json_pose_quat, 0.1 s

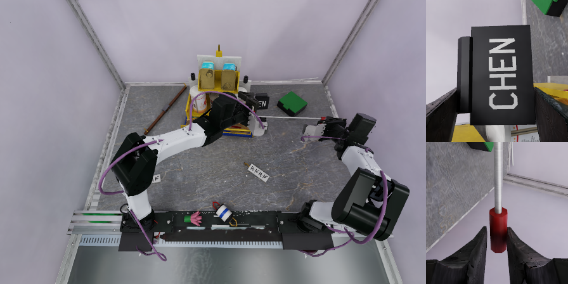R 379 -424 162, 87 19 -46, 47 0 88, 15. L 399 -111 253, 53 -81 -23, -36 3 -93, 64. Camera -108 16 857, 49 3 -87, 1 -100 -3
{"right": {"position": [0.379, -0.424, 0.162], "rotation": [0.303, 0.570, 0.637, 0.420], "gripper": 0.015}, "left": {"position": [0.399, -0.111, 0.253], "rotation": [0.091, -0.330, 0.711, -0.614], "gripper": 0.064}}

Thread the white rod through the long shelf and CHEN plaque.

{"right": {"position": [0.378, -0.424, 0.170], "rotation": [0.312, 0.565, 0.635, 0.423], "gripper": 0.000}, "left": {"gripper": 0.023}}
